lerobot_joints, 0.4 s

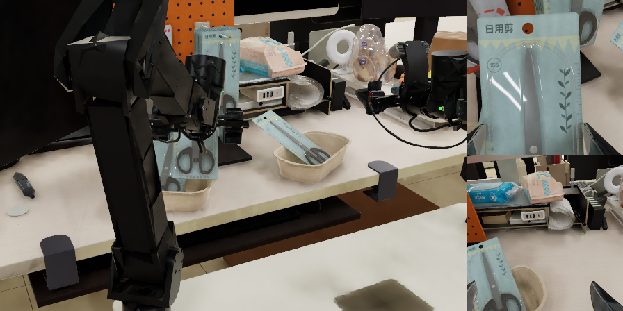R joints 19 21 8 6 18 7, 265 -269 170, 99 3 -13, 1 -100 -10, 88. L joints -41 76 36 14 -19 -4, 329 87 134, 83 -32 -45, -39 -92 -7, 79. Camera -582 487 517, 81 -42 -40, -46 -89 0
{"right_j1.pos": 19.0, "right_j2.pos": 20.6, "right_j3.pos": 8.3, "right_j4.pos": 5.6, "right_j5.pos": 17.6, "right_j6.pos": 7.3, "right_grip.pos": 99, "left_j1.pos": -40.6, "left_j2.pos": 76.2, "left_j3.pos": 35.7, "left_j4.pos": 13.9, "left_j5.pos": -18.5, "left_j6.pos": -4.2, "left_grip.pos": 89}

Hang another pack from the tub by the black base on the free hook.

{"right_j1.pos": 19.0, "right_j2.pos": 20.6, "right_j3.pos": 8.3, "right_j4.pos": 5.6, "right_j5.pos": 17.6, "right_j6.pos": 7.3, "right_grip.pos": 100, "left_j1.pos": -57.6, "left_j2.pos": 88.3, "left_j3.pos": 37.1, "left_j4.pos": 38.9, "left_j5.pos": -46.9, "left_j6.pos": -6.3, "left_grip.pos": 77}
